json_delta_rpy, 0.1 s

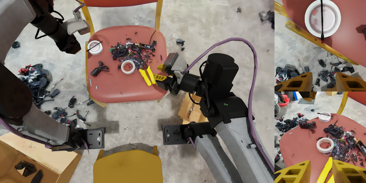R 227 -94 163, 49 77 -41, 84 -54 -1, 27. L 378 227 93, 6 -14 -99, -83 -56 2, 29. Camera 76 -4 607, 19 -3 -98, -5 -100 2

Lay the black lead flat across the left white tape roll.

{"right": {"grip": 0.29}, "left": {"position": {"x": 0.9, "y": 0.1, "z": -0.3}, "grip": 0.32}}
